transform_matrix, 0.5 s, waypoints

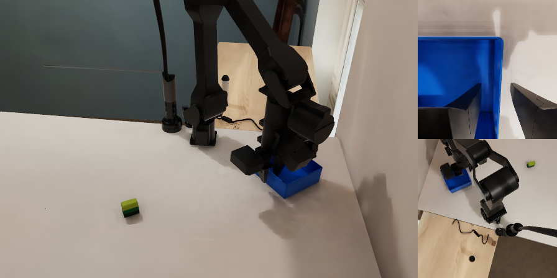R 164 162 32, -1 -2 -100, 63 -78 1, 31. Camera 823 89 581, -82 -7 -57, -9 100 0
matrix: 0.778 0.628 -0.013 0.164 0.628 -0.778 -0.024 0.162 -0.025 0.011 -1.000 0.032; gripper: 0.031

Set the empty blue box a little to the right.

matrix: 0.775 0.631 -0.017 0.164 0.631 -0.775 -0.026 0.161 -0.030 0.010 -1.000 0.035; gripper: 0.000
